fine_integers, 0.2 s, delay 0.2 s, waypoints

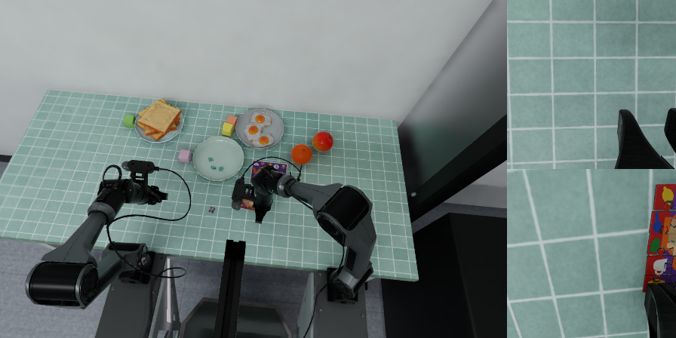R 208 -49 19, 0 0 -100, 99 -12 0, 0. L 194 300 81, 34 0 -94, -1 -100 0, 28. Camera -153 -37 979, 46 3 -89, 9 -100 2
20816,-4865,1880,23465,20887,32,0,19428,29963,8092,30948,-201,5354,2754

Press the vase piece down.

20797,-4895,1812,23381,20861,-30,0,19435,29961,8109,30943,-330,5304,2816
